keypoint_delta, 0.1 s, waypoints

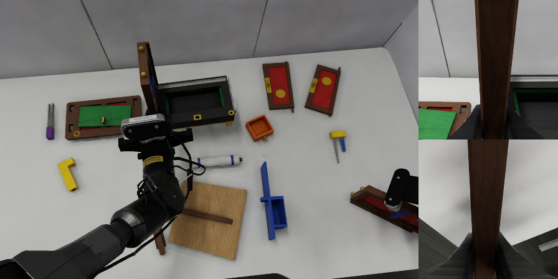R 456 671 96, 26 96 -14, 47 0 88, 16. L -113 600 297, -16 33 93, 99 3 16, 16. Camera 760, 0 93 37, 100 -1 0

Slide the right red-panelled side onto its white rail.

R500497501507499513492500485 L499496498483499498515500503
